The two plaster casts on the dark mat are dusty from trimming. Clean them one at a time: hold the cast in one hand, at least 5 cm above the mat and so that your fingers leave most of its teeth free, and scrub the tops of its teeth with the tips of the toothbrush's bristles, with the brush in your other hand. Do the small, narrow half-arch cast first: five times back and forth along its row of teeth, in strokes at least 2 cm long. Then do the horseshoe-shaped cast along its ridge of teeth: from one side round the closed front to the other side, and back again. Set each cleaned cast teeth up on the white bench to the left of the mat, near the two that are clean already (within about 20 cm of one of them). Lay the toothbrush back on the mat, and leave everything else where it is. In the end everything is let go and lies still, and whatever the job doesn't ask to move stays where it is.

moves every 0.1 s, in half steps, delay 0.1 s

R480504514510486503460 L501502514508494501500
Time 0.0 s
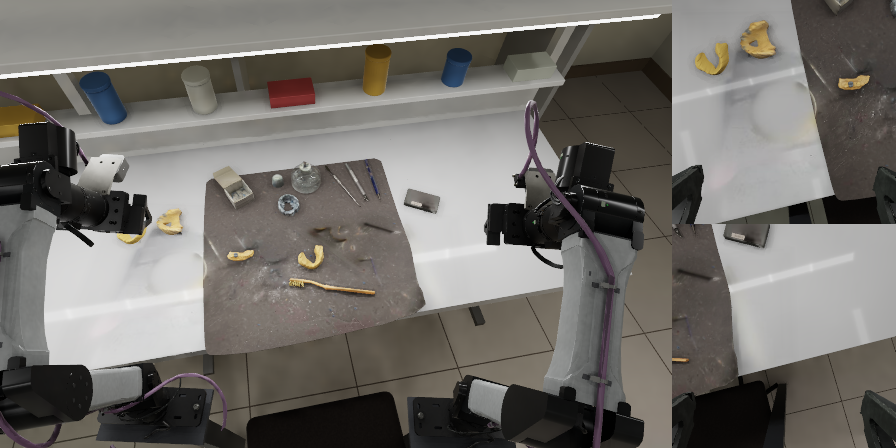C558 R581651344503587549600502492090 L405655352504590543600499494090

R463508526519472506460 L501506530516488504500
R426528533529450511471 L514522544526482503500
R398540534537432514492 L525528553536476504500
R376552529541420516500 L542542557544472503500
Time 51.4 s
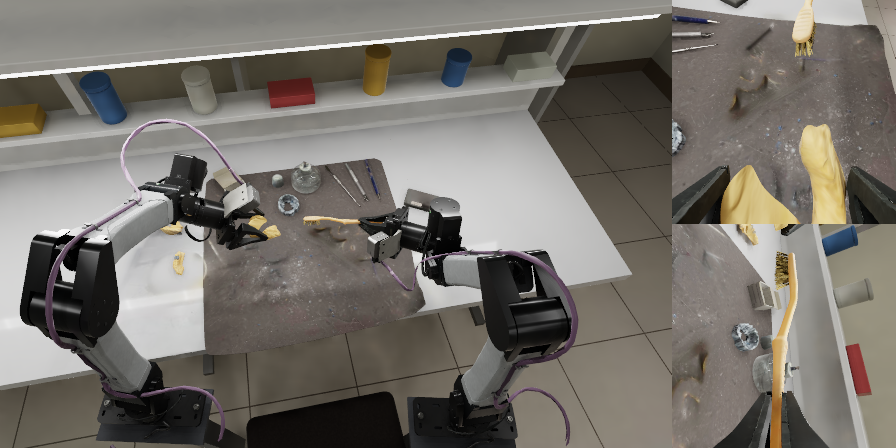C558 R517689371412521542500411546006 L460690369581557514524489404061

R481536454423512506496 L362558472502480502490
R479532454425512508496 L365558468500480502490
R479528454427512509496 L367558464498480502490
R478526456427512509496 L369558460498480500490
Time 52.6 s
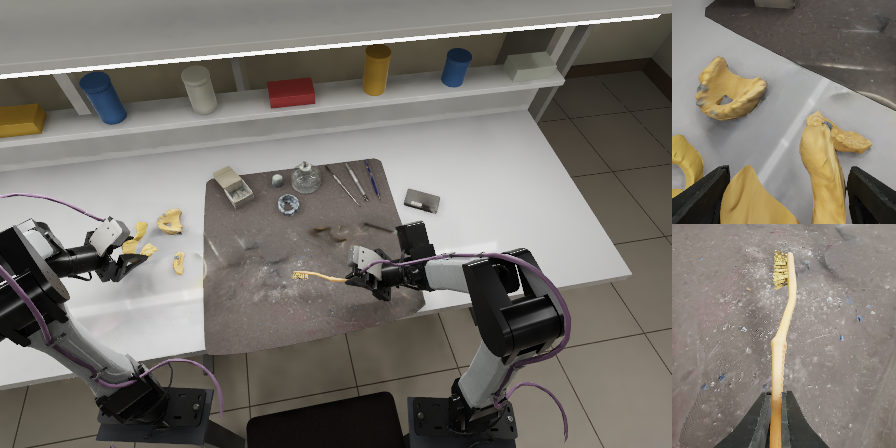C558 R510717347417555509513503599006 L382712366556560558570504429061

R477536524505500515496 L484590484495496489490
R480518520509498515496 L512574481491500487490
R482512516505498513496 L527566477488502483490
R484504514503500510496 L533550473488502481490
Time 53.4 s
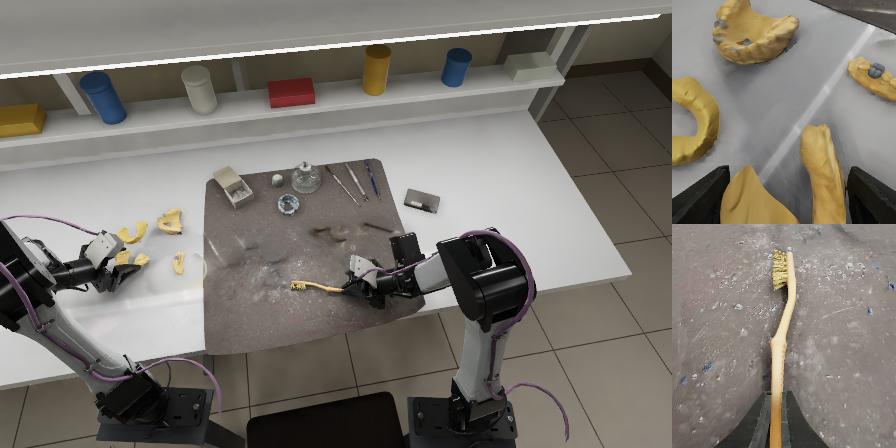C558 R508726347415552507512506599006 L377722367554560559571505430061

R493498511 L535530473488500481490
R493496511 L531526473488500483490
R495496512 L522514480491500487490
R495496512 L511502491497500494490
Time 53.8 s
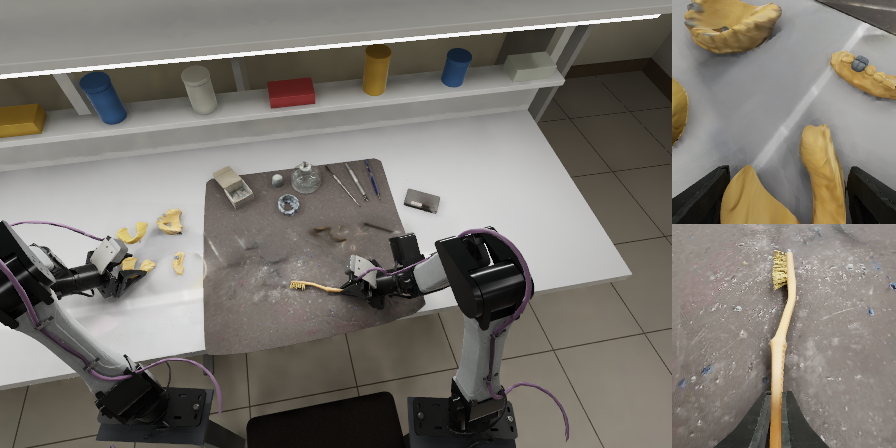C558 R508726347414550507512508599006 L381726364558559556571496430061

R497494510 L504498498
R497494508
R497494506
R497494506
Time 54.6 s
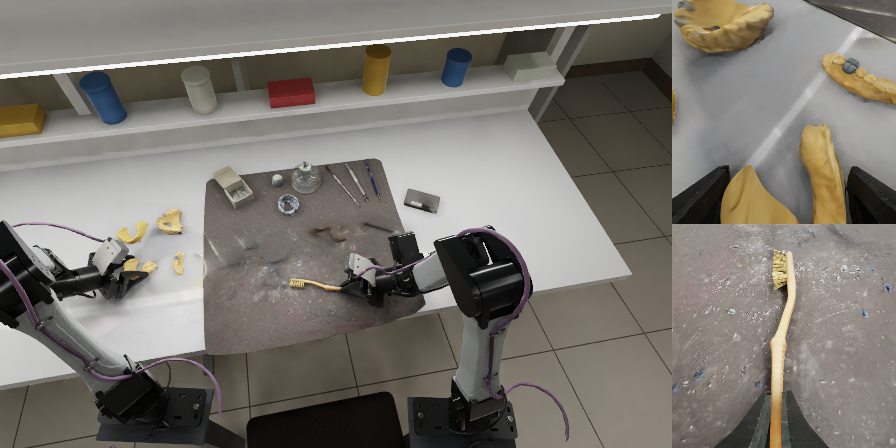C558 R507726349414550508513507599006 L382726363559558556571495430061

R500496502
R500496502
R500496502
R498496500
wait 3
R500498500502500500538 L498500500500500500529
R500498500502500500538 L498500500500500500529
R500498498502500500525 L500500500500500500525
hold
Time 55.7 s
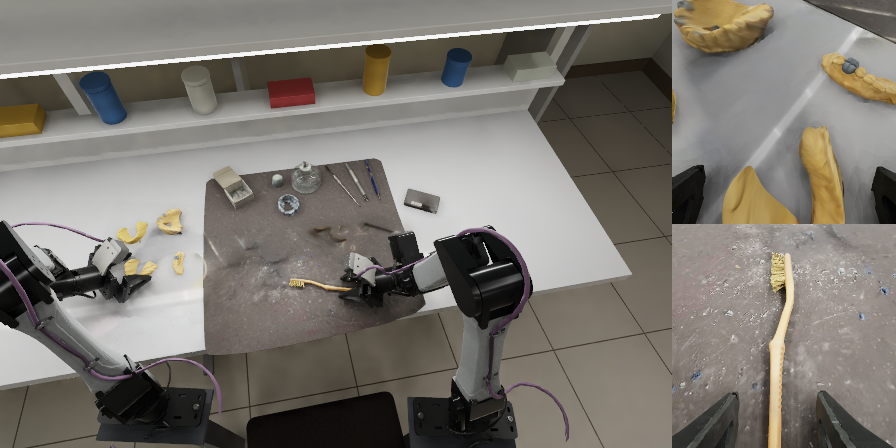C558 R507726349414550508513506599042 L382726363559558556571495430089

hold
hold
R500500496
R503490486492500497500 L507486495496500498500
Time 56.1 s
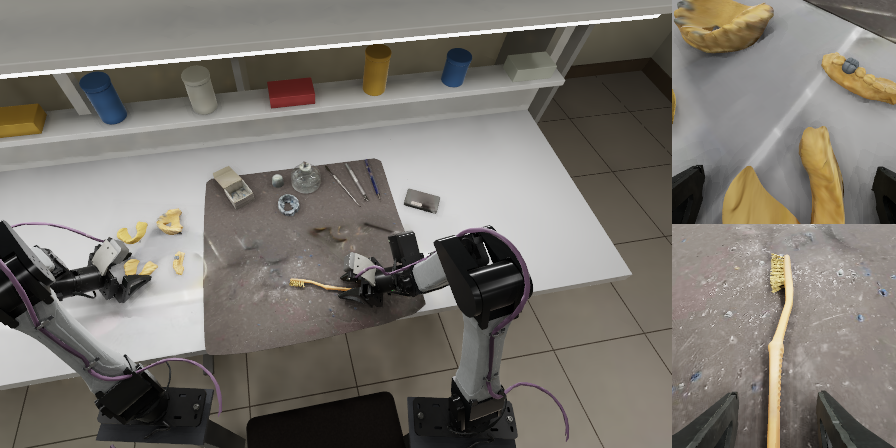C558 R507726349414550508513506599042 L382726363559558556571495430089

R506482479486500497500 L511472487493502493500
R513454471483498494500 L512438481491502491500
R518434466481498494500 L508406479493502493500
R527416471486496497500 L490384479500502500500
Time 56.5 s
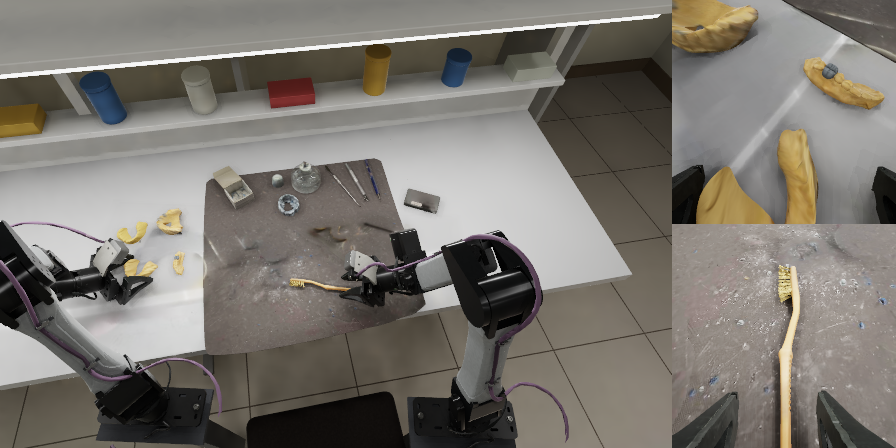C558 R508719346414551506513509599042 L384721361563557553570488430089

R532408481492496499500 L476380475
R532424499498500502500 L466408480505500507500
R525442511502500502500 L465434490507500509500
R512472503 L481462494505500507500
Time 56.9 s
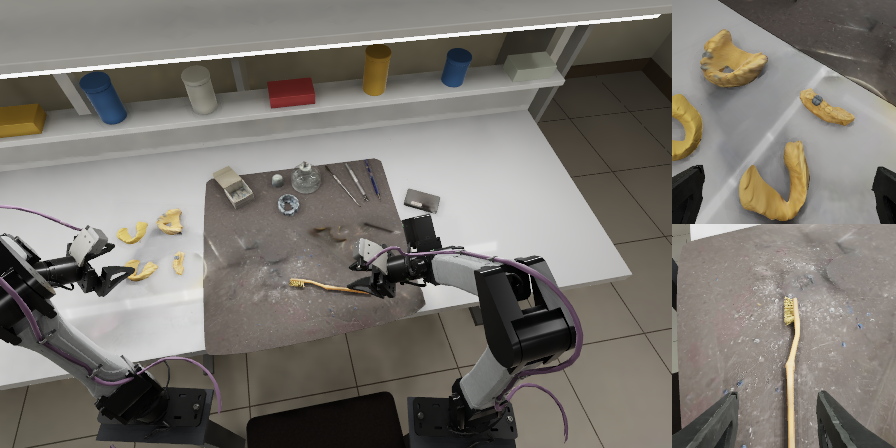C558 R512704347414551509513504599042 L379707359560557556571493430089

R504488500 L490476497503502506500
R502494496 L496482500
R500494498 L494482501501500506500
R500492500 L492482501503500506500
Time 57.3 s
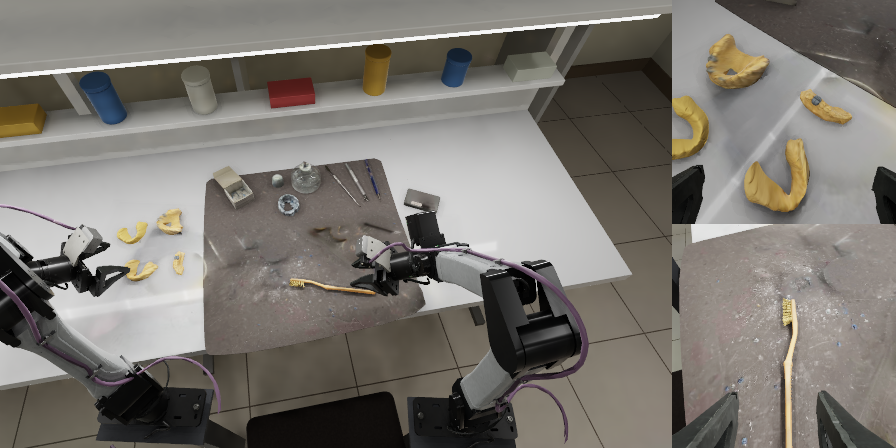C558 R513704347415552509513505599042 L378706359561557555571493430089

R500492502 L492482501503500506500
R500492502 L494484501501500506500
R500494504 L494490501
L496498500
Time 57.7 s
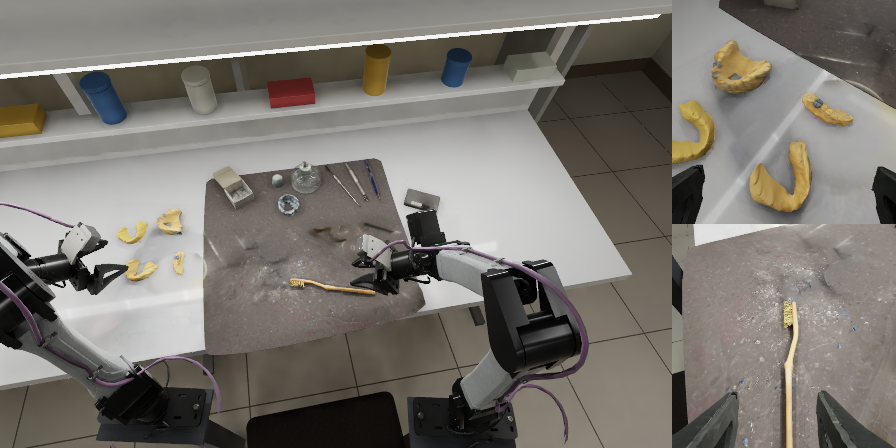C558 R513703347414551508512506599042 L378703359560557556571496429089

L498504498
L498506498
L498506498
L498504498
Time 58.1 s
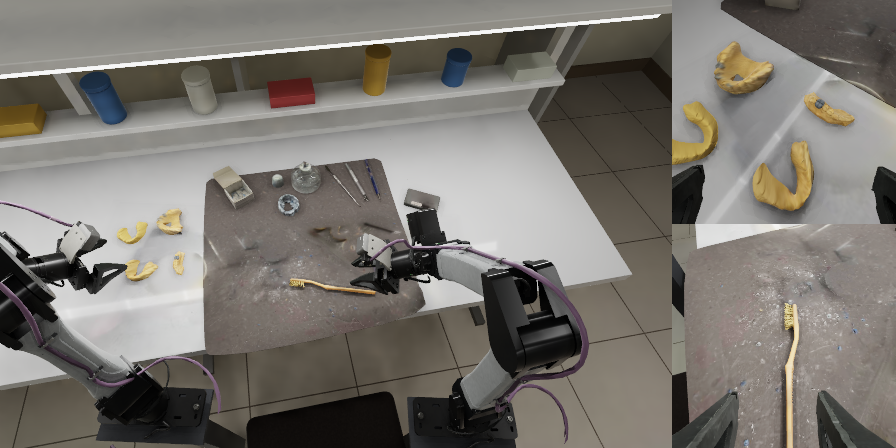C558 R513703347414550507512506599042 L378703359559558556571496429089

hold
hold
hold
hold
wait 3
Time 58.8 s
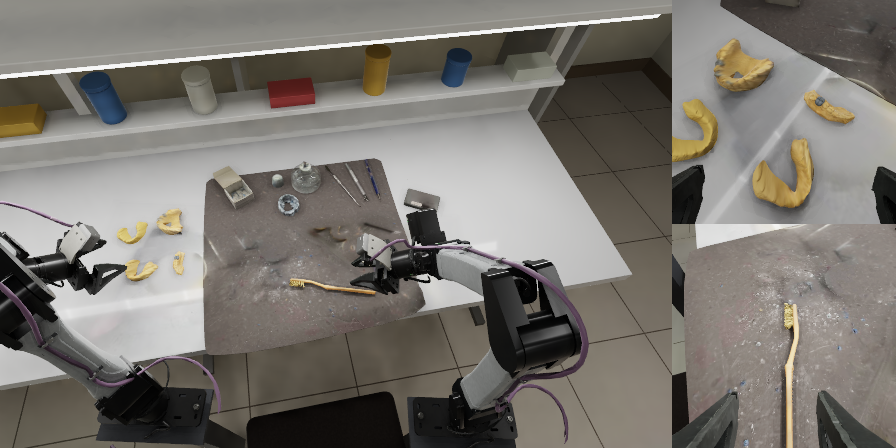C558 R513703347414550507512506599042 L377703359559558556571496429089

hold
hold
hold
hold
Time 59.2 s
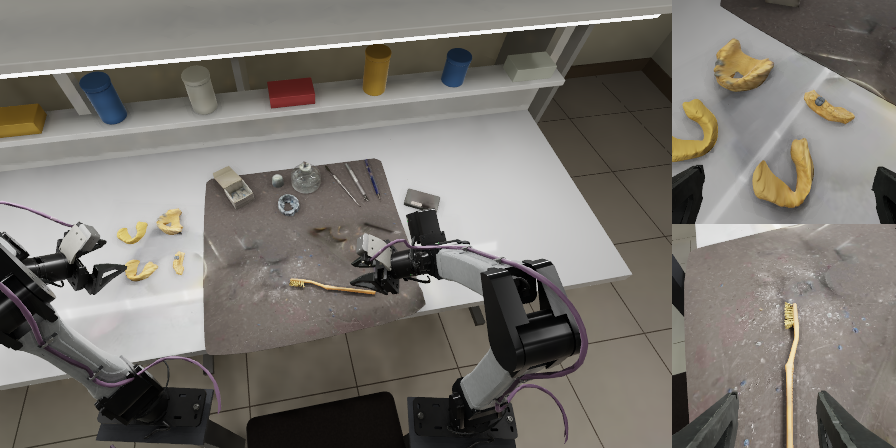C558 R513703347414550507512506599042 L377703359559558556571496429089

hold
hold
hold
hold
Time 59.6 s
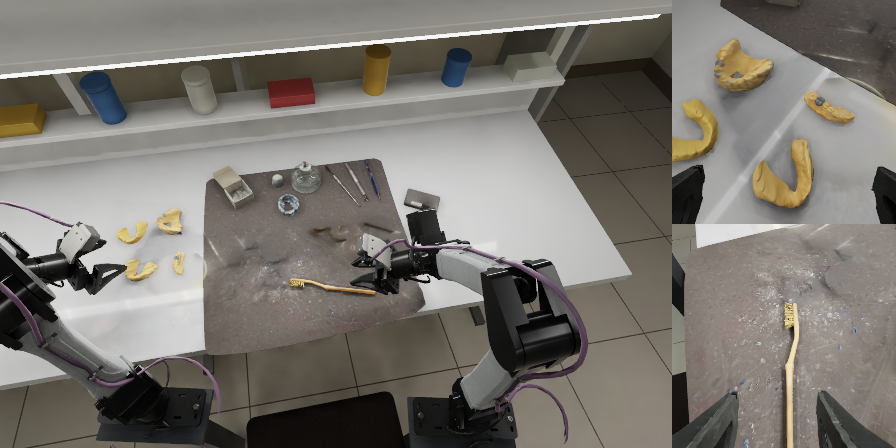C558 R513703347414550507512506599042 L377703359559558556571496429089

done
